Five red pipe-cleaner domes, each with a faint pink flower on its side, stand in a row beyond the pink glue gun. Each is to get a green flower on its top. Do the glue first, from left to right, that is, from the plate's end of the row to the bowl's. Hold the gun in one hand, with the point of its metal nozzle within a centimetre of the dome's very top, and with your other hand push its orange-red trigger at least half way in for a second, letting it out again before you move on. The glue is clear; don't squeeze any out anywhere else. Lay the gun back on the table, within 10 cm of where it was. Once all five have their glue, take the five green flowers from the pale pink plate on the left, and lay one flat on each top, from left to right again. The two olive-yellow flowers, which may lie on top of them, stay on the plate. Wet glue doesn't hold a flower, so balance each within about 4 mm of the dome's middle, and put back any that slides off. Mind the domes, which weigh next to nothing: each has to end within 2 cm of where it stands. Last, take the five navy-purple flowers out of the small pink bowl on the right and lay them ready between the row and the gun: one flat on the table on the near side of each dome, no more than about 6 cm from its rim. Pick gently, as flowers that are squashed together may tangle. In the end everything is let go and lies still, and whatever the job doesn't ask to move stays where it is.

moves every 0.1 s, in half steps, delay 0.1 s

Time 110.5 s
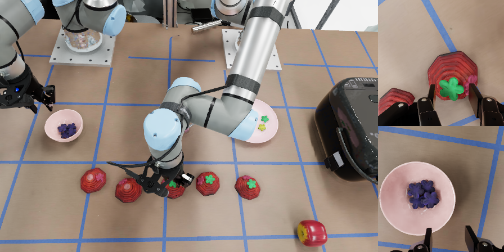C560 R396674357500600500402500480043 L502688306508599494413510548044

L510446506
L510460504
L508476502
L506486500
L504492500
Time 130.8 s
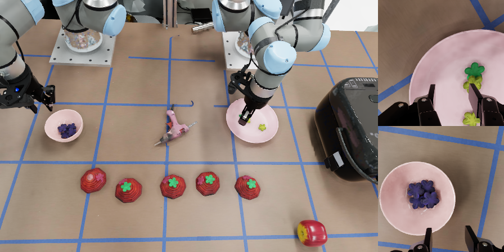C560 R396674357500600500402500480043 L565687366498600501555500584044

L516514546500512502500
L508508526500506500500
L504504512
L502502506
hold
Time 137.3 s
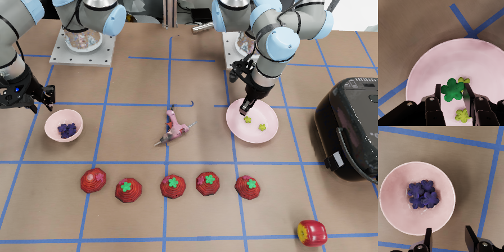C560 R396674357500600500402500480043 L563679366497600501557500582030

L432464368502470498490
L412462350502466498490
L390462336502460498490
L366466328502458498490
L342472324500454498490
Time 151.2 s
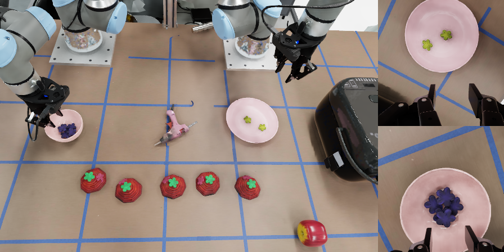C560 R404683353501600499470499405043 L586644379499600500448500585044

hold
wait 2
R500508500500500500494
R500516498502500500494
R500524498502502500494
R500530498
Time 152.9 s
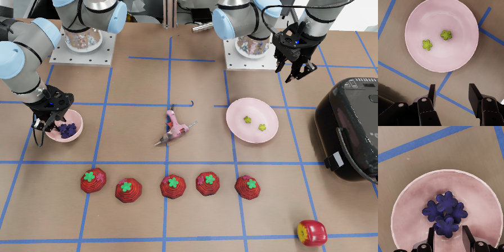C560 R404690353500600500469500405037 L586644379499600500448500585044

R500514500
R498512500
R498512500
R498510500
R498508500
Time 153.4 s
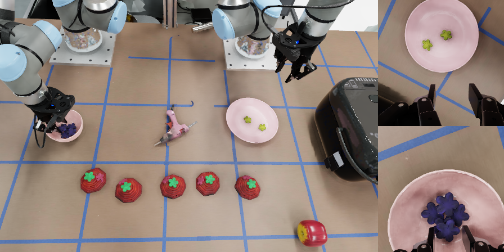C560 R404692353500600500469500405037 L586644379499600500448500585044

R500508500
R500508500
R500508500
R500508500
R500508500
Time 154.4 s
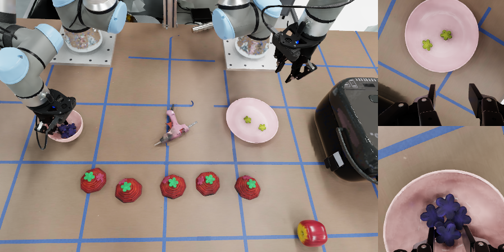C560 R404695353500600500469500405037 L586644379499600500448500585044

hold
hold
hold
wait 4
R502500500500500500463
R502498500500500500463
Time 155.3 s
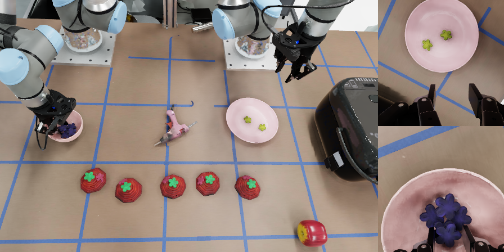C560 R404696353500600500469500405037 L586644379499600500448500585044

R502498500500500500463
hold
R500478500500500500469
R500458500500500500469
R500420498500500500469
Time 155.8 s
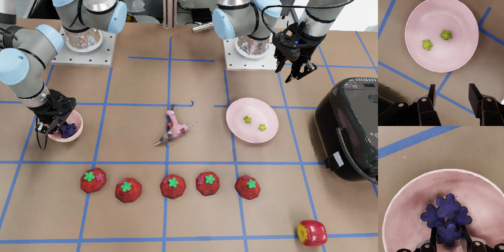C560 R404695353500600500469500405031 L586644379499600500448500585044

R502390498
R504364498
R506350498
R510362498
R512376498
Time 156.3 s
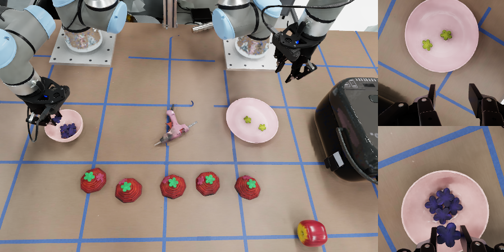C560 R404679352500600500469501405031 L586644379499600500448500585044

R510414500
R508444500
R504470500
R502484500
R502492498
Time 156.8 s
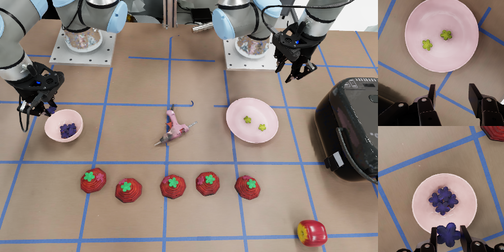C560 R406666352500600500469501405031 L586644379499600500448500585044

R500496498
hold
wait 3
R504500494
R514496478500502500490
R532492454500504500490
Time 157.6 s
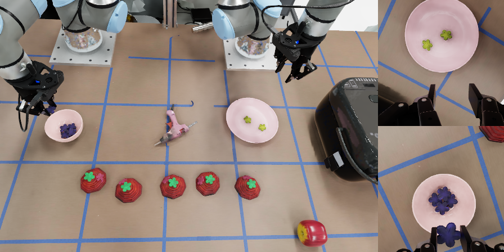C560 R406665352500600500469500405031 L586644379499600500448500585044

R556488424500508500490
R586484394500512500490
R620484366500516500490
R658486344500518500490
R698494332502522500490
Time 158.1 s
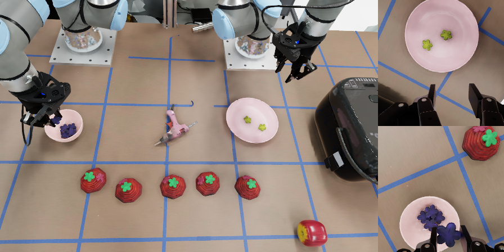C560 R415663339500600500464500407031 L586644379499600500448500585044

R666500370502516500490
R698510370502518500490
R736520376500520500490
R694520404500516500490
R738532408500518500490
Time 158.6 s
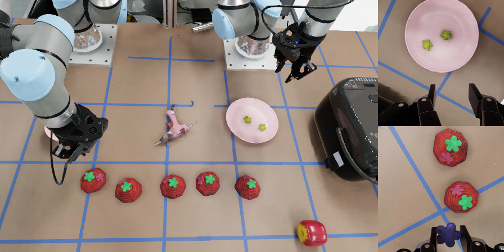C560 R447663316500600500454500411031 L586644379499600500448500585044

R778546420500520500490
R730540442502518500490
R770554456502520500490
R700544476502514500490
R744558490500516500490
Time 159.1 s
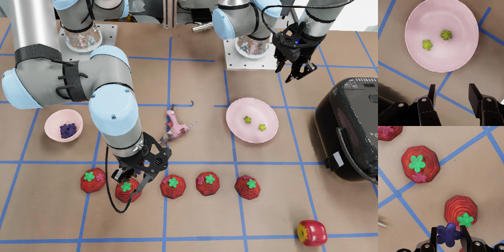C560 R480668306500600500447500415031 L586644379499600500448500585044

R780570510500518500490
R730560514500516500490
R758572536500516500490
R766580558502518500490
R712566552502514500490
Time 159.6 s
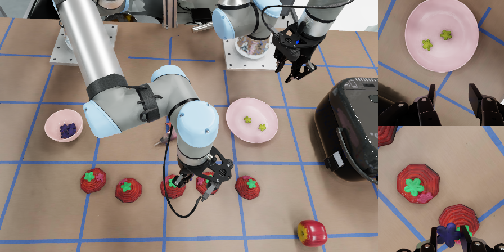C560 R521678307501600500439500421031 L586644379499600500448500585044

R718574570502514500490
R710574582500514500490
R702574590500514500490
R678568586500512500490
R634556572500510500490
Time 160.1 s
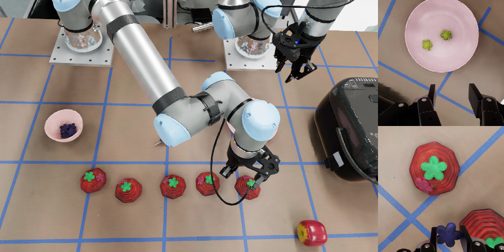C560 R550687316501600500434500425031 L586644379499600500448500585044

R588538550
R550526530
R524516516
R510510508
R504508504
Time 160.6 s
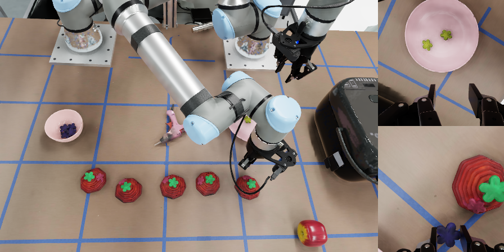C560 R564692324501600500431500427031 L586644379499600500448500585044

R502506502
R500504502
hold
hold
hold
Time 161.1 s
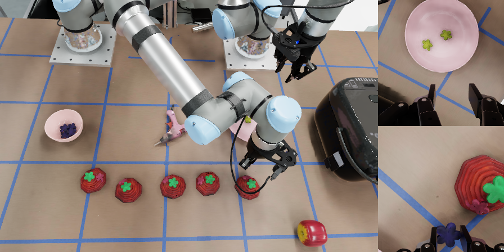C560 R564693324501600500431500427031 L586644379499600500448500585044

hold
R500506500
R500512500
R500514500
R500516500
R500516500
R500516500
R500514500
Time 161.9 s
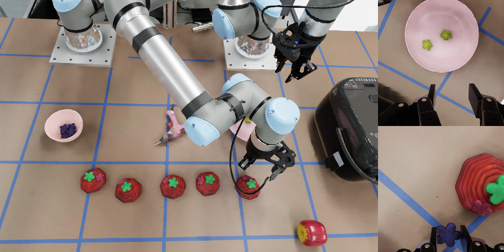C560 R564695324501600500431501427031 L586644379499600500448500585044

R500514500
R500512500
R500510498
R502510498
R502510498
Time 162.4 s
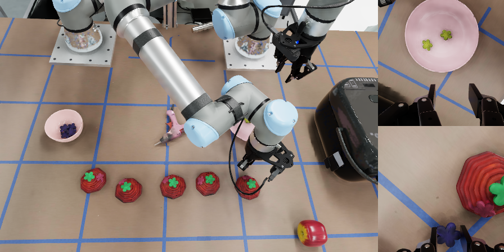C560 R564697324501600500431501427031 L586644379499600500448500585044

R502508498
R502506498
R500506498
R500506500
R500506500
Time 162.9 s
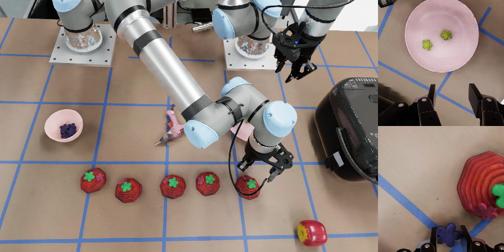C560 R564698324501600500431501427031 L586644379499600500448500585044

R500508500
R500508500
R500508500
R500508500
R500506500
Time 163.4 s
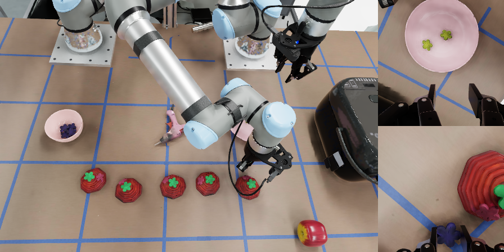C560 R564699324501600500431501427031 L586644379499600500448500585044

hold
hold
hold
hold
hold
R500498500500498500514
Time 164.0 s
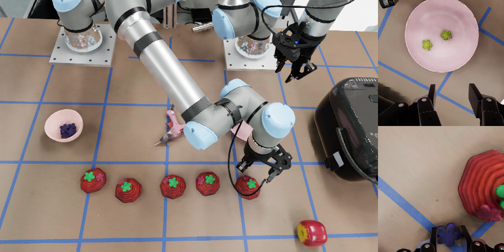C560 R564700324501600500431500427031 L586644379499600500448500585044

R500498500500498500513
R498474500500498500513
R496448500500500500513
R484426502500500500511
R476406502
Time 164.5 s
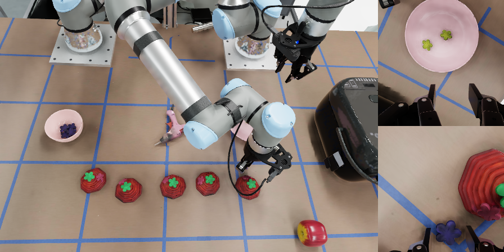C560 R564698325500600500432501427044 L586644379499600500448500585044

R476424502
R480448502
R488468500
R492482500
R496488498
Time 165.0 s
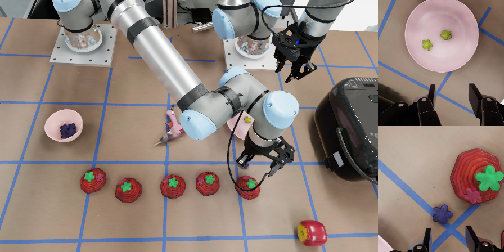C560 R561689325501600500432500427044 L586644379499600500448500585044

R498492498
R500496498
hold
hold
hold
hold
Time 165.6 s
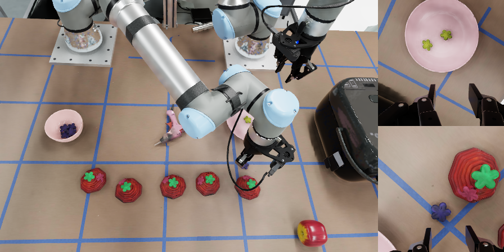C560 R561687325501600500432500427044 L586644379499600500448500585044

hold
hold
R500504502
R500504502
R500504502
hold
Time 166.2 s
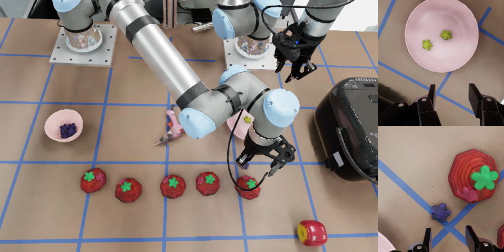C560 R561688325501600500432500427044 L586644379499600500448500585044

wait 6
R490496494
R464492478502498500500
R420484456
R366472428502494496500
R310464408504492494500
R254458398504488492500
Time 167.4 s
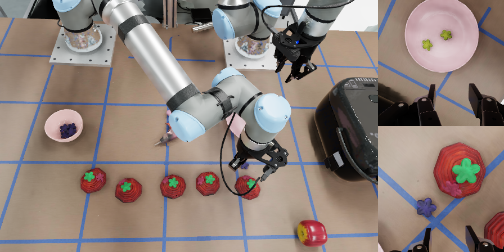C560 R553687321501600501432501426044 L586644379499600500448500585044

R294466420502490494500
R258464426502490492500
R220462438502488492500
R270468454502490492500
R228466470500488490500
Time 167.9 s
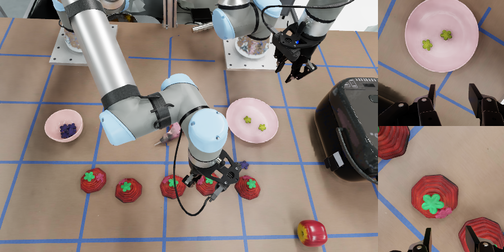C560 R517682308504600503437505423044 L586644379499600500448500585044

R298476484500490492500
R252476502498488490500
R214476526496486488500
R264480526496490490500
R236484554494488488500
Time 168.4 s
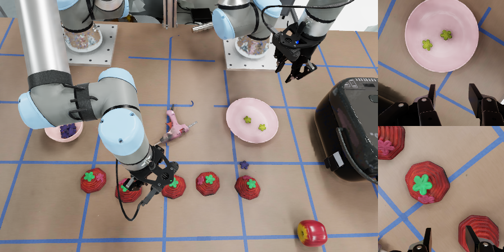C560 R480679306509600504442508419044 L586644379499600500448500585044

R226488584492486488500
R282492574494488490500
R272498602492488490500
R280504626490486490500
R328504606492490492500
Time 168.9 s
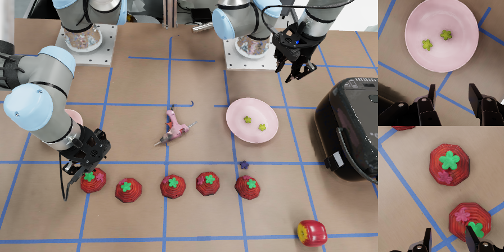C560 R443677316515599502448509415044 L586644379499600500448500585044

R332510626488490492500
R346516636488490492500
R354522648486488492500
R372526650486488492500
R396526640486490494500
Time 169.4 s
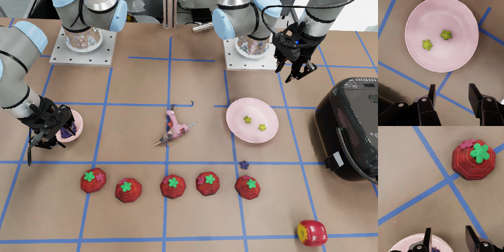C560 R417679336519598497453507412044 L586644379499600500448500585044

R422524618488492496500
R448518586490494498500
R468512556494496498500
R482506532
R490502516
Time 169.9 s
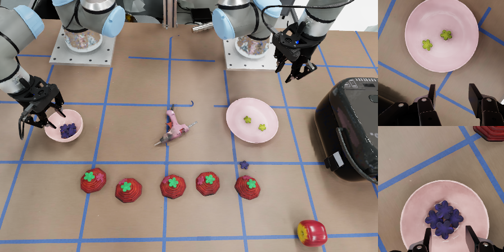C560 R406683352522597493457503410044 L586644379499600500448500585044

R494500506
hold
hold
hold
hold
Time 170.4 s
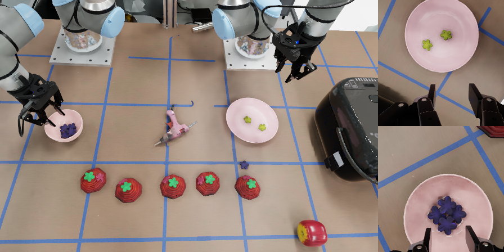C560 R405683354522597492457503410044 L586644379499600500448500585044

hold
hold
R504508498500500500484
R506518498498500502484
R508526498498500502484
R510534500
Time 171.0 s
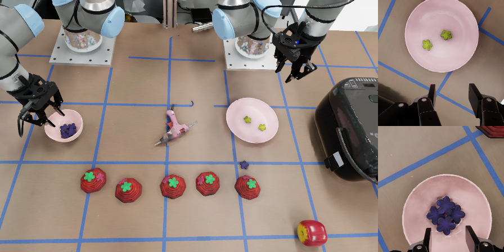C560 R405683353522597492457502410038 L586644379499600500448500585044

R508528500
R508528500
R506528500
R506526500
R506526500
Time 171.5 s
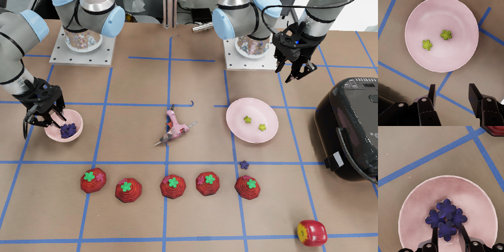C560 R406687353521597491457501410028 L586644379499600500448500585044

R506524500
R506524500
R506522500
R506520502
R504518502
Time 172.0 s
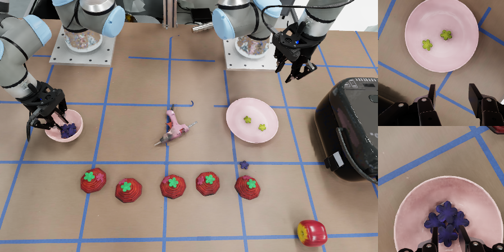C560 R407691352521597491457501410028 L586644379499600500448500585044

R504516502
R504516502
R504514502
R504514502
R504512502
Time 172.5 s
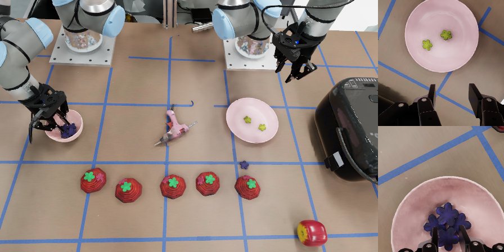C560 R407693352521597491457501410028 L586644379499600500448500585044

R504512502
R504512502
R502510502
R502510502
R502510502
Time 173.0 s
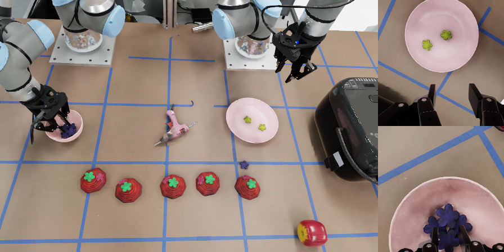C560 R407694352521597491457501410028 L586644379499600500448500585044

R504510502
R504512502
R504512502
R504512502
R502510502
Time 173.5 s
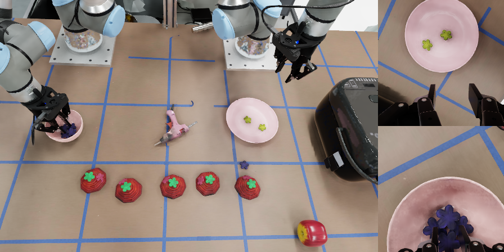C560 R408695352521597491457501410028 L586644379499600500448500585044

R502508502
R502506502
R502504502
hold
hold
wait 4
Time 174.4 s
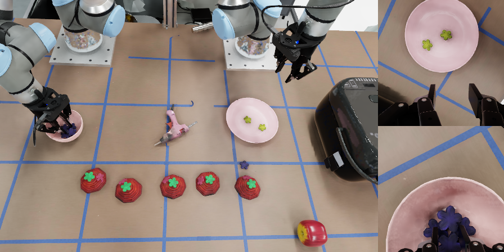C560 R408696352521597491457501410028 L586644379499600500448500585044

hold
R500500500500502500471
R500498500500502500471
R500498500500500500471
hold
R494478500500500500477
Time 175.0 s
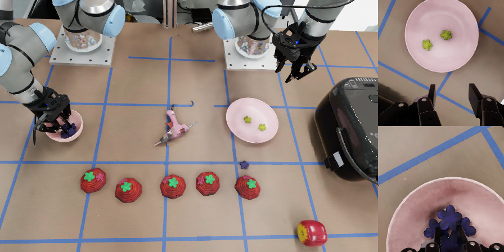C560 R408696352521597491457501410023 L586644379499600500448500585044

R490456502500500500477
R484420506500500500477
R478392508
R480386508
R484388508
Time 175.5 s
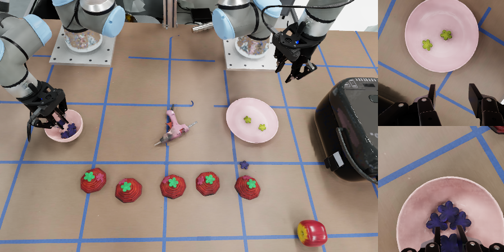C560 R407688353521597492457502410023 L586644379499600500448500585044

R490418506
R494444504
R496468502
R498484500
R498492500
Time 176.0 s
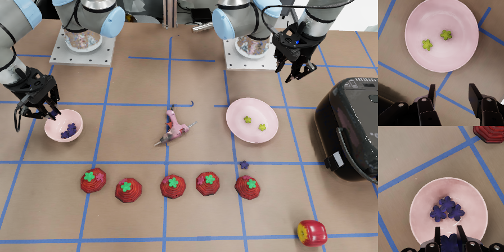C560 R405677354521597492457502410023 L586644379499600500448500585044

R498496498
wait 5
R502502498
R508500492502502500490
R516498480504506502490
R528496464506508502490
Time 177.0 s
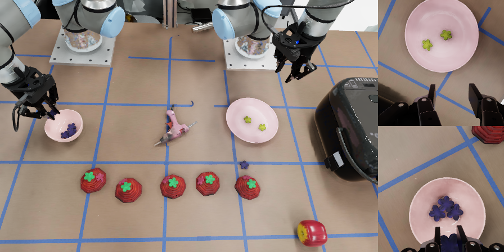C560 R405676353521597492457502410023 L586644379499600500448500585044

R542494448508512502490
R558494434510516502490
R576496422512520504490
R594496410514524504490
R614500402514526506490
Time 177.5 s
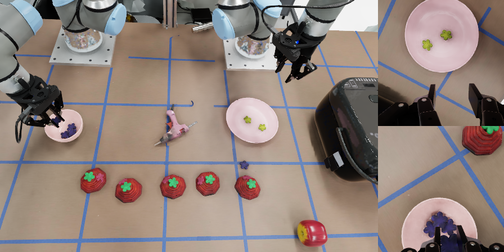C560 R413675344519598495450505414023 L586644379499600500448500585044

R634504396514528508490
R656510392514530508490
R680516394514532510490
R702522400514534510490
R722528408512536512490
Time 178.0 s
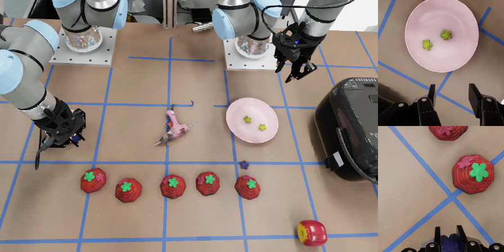C560 R435676328515599499437509423023 L586644379499600500448500585044

R738534422510536512490
R752540436508536514490
R696534458506528510490
R704538472506526510490
R710542484504526510490
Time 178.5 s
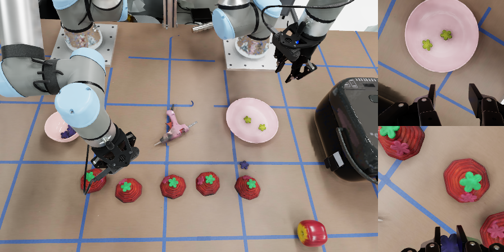C560 R465681317509600502425508435023 L586644379499600500448500585044

R728548496502528510490
R742554510502530510490
R742556522500530510490
R732556534500528510490
R714554544498526508490
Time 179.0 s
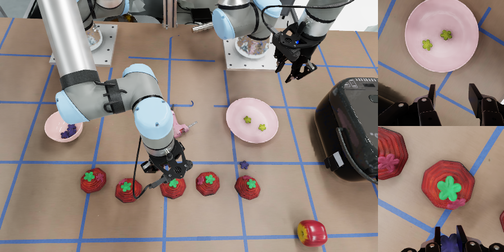C560 R499688316504600502416505447023 L586644379499600500448500585044

R692550548498524506490
R662544548498520506490
R630536542498516504490
R594528534498512504490
R560518524500506502490
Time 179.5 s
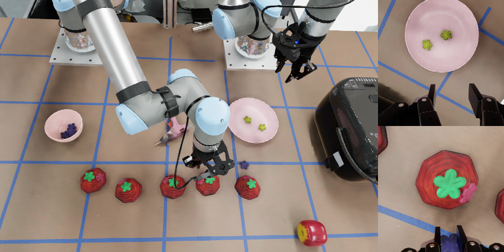C560 R526694323501600501410501457023 L586644379499600500448500585044

R534510514
R518506508
R508504506
R504502504
R502502504
